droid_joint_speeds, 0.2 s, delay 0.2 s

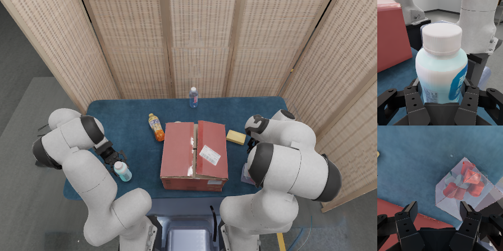R joints -9 -7 -13 -154 13 132 -12, 332 -347 132, -16 27 -95, -90 -43 3, 64. L joints 36 30 -5 -122 -11 87 126, 282 355 97, -65 -64 -41, -70 71 1, 55. Camera -177 -25 1211, 55 2 -83, -1 -100 -2

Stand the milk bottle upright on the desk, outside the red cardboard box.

[0.14, 0.38, 0.12, 0.37, 0.18, 0.34, 1.07, 0.00, 0.01, 0.00, 0.00, 0.00, -0.01, 0.01, 0.03, 0.00]
